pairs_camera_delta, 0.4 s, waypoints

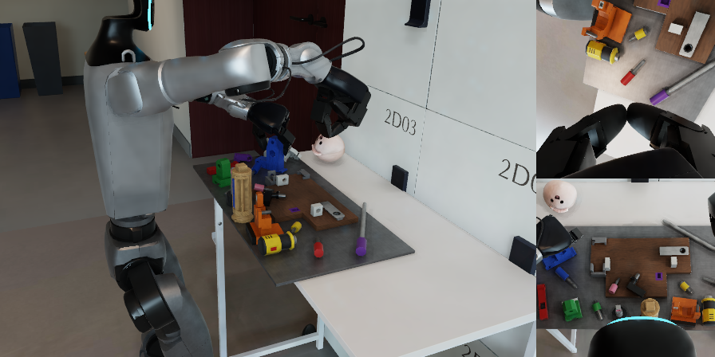R 112 -76 905, -19 95 25, 77 -1 64, 0, tips -13 84 122, -12 91 121, -50 44 58. L 18 -77 1304, 16 81 57, 80 24 -56, 55, tips 13 51 125, 15 117 132, 46 41 54. Camera 514, 1 -92 -40

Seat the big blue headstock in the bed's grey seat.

R: position x=+0 y=+0 z=+0 rotation rx=+0.0 ry=+0.0 rz=-0.1 thumb thumb_x=+0 thumb_y=+0 thumb_z=+0 index index_x=+0 index_y=+0 index_z=+0 | L: position x=-1 y=+3 z=-1 rotation rx=+0.0 ry=+0.4 rz=+0.4 grip=-42 thumb thumb_x=-2 thumb_y=+5 thumb_z=+0 index index_x=-1 index_y=-5 index_z=-1
